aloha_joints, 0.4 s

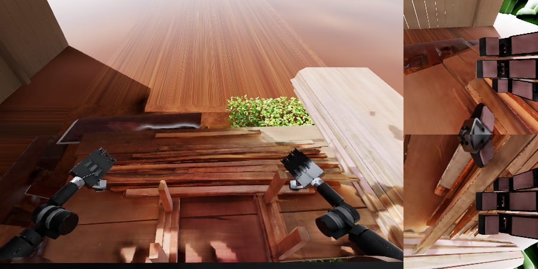R joints 125 -61 -147 -53 -137 20 150, 644 -483 121, 29 53 -80, 91 -41 6, 12, tips -26 92 160, -25 134 162, -38 116 104, -34 134 79. L joints 62 58 132 68 132 -5 48, 627 498 154, 24 -44 -87, -92 -38 -6, 12, tips -23 -98 157, -25 -139 155, -39 -122 102, -37 -141 77. Torso joints 80. Base. Camera 110 -1 989, 69 -1 -73, 0 -100 0
[1.089, 1.021, 2.305, 1.182, 2.296, -0.095, 0.831, 0.10, -0.023, -0.098, 0.157, -0.025, -0.139, 0.155, -0.039, -0.122, 0.102, -0.037, -0.141, 0.077, 2.178, -1.060, -2.569, -0.927, -2.385, 0.357, 2.610, 0.10, -0.026, 0.092, 0.160, -0.025, 0.134, 0.162, -0.038, 0.116, 0.104, -0.034, 0.134, 0.079, 0.080, 0.000, 0.000, 0.000]

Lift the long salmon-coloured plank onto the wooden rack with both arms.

[1.135, 0.991, 2.135, 1.370, 2.341, 0.093, 0.798, 0.08, -0.024, -0.098, 0.157, -0.025, -0.139, 0.155, -0.039, -0.122, 0.102, -0.037, -0.141, 0.077, 2.102, -0.979, -2.347, -1.222, -2.444, 0.099, 2.573, 0.08, -0.026, 0.092, 0.160, -0.025, 0.134, 0.162, -0.038, 0.115, 0.103, -0.035, 0.134, 0.079, 0.080, 0.000, 0.000, 0.000]
